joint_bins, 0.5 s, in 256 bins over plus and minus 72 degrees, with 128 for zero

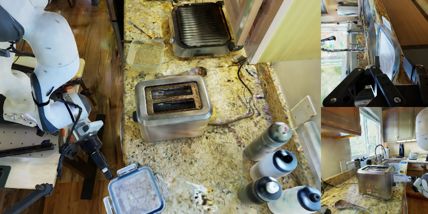R joints 5 27 -23 -159 -144 101 102, 378 -307 23, 58 -80 -16, -8 14 -99, 45. Camera 578 -461 883, -2 46 -89, 100 3 -1

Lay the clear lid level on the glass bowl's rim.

126 129 128 131 126 129 128 131
